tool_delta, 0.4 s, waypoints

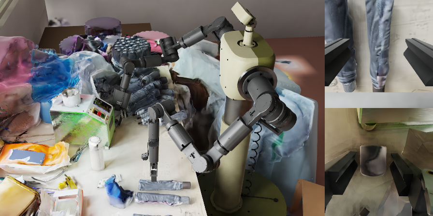R -272 1290 1747, -28 94 -18, -94 -23 25, 46. L -38 1215 1244, -1 100 0, 0 0 100, 68. Camera 1315, 0 56 83, 100 0 0

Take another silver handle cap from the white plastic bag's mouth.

R499500503500500499496 L500500500500500500501
